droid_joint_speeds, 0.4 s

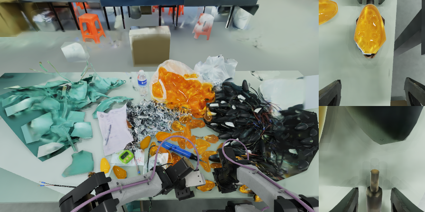R joints 2 68 22 -42 -1 85, 144 -222 19, 4 3 -100, -99 -12 -4, 32. L joints -60 80 35 -12 13 18, 125 -68 82, 7 -58 -81, -99 -13 1, 64. Camera -62 75 827, 67 -2 -74, -2 -100 0

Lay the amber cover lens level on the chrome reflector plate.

[-0.12, -0.19, 0.28, -0.47, -0.01, -0.12, 0.64, 0.00, 0.00, 0.00, 0.00, 0.00, 0.00, 0.29]
